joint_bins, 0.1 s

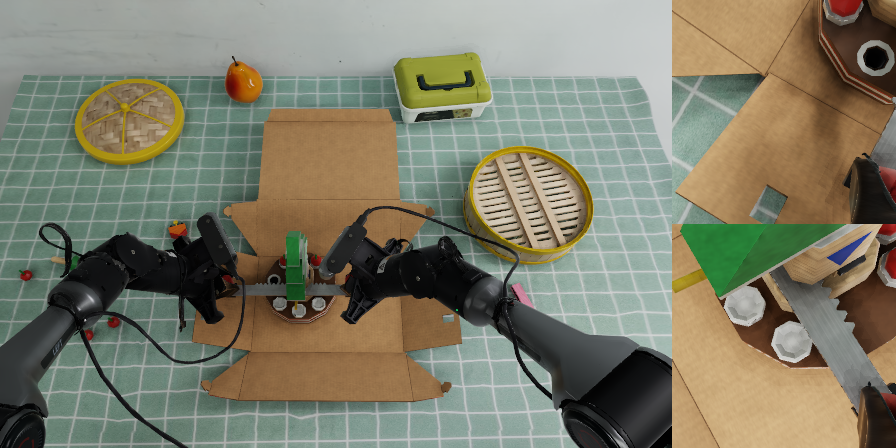R joints 35 99 -61 22 31 -40, 306 -30 80, 25 42 -87, 85 -52 -1, 17. L joints -7 89 -50 -38 43 81, 307 167 82, 23 -44 -87, -88 -47 1, 17. Camera 0 -3 851, 47 0 -88, 0 -100 0

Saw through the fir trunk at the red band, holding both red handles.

129 121 138 129 125 127 0 122 121 135 129 125 123 0
